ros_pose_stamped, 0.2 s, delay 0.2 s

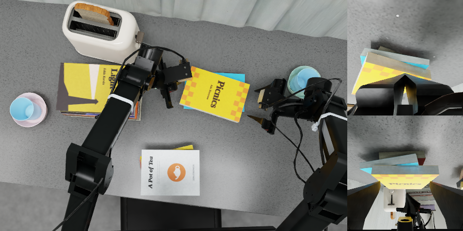R 433 -287 89, 20 69 -70, -95 32 3, 83. L 504 -41 84, 8 -59 -80, 98 19 -4, 0. Camera 310 -9 961, 10 -2 -99, -1 -100 2
right_pose: {position: {x: 0.4332, y: -0.2867, z: 0.0891}, orientation: {x: -0.533, y: 0.752, z: 0.240, w: 0.306}}
right_gripper: {position: 0.0834}
left_pose: {position: {x: 0.5040, y: -0.0407, z: 0.0841}, orientation: {x: 0.600, y: 0.737, z: -0.213, w: 0.229}}
left_gripper: {position: 0.0000}

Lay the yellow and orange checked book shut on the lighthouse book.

right_pose: {position: {x: 0.4319, y: -0.2858, z: 0.0910}, orientation: {x: -0.532, y: 0.753, z: 0.242, w: 0.304}}
right_gripper: {position: 0.0838}
left_pose: {position: {x: 0.5092, y: -0.0409, z: 0.0853}, orientation: {x: 0.599, y: 0.737, z: -0.205, w: 0.237}}
